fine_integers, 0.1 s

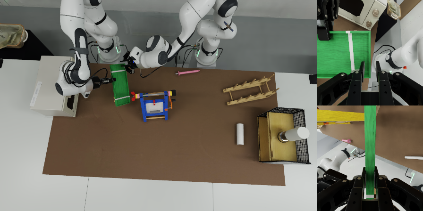R 370 -263 213, -43 64 -64, -21 -75 -62, 17. L 272 -207 240, -21 -74 -63, -88 -14 45, 25. Camera 875 42 1449, -27 -1 -96, -4 100 0
37041,-26279,21274,-23409,522,6289,1694,27196,-20712,24006,18715,-13105,3621,2488

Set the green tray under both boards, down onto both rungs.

37041,-26279,21275,-23420,526,6297,27,27259,-22683,23374,18596,-13047,3618,2473
